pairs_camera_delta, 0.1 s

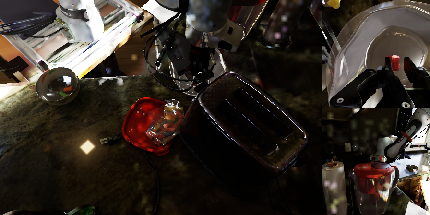R 107 -95 651, 2 48 88, -36 -82 45, 27. Camera 568, 0 -46 -89

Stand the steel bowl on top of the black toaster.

position x=-1 y=+0 z=-1 rotation rx=+0.0 ry=+0.1 rz=-0.3 grip=-1
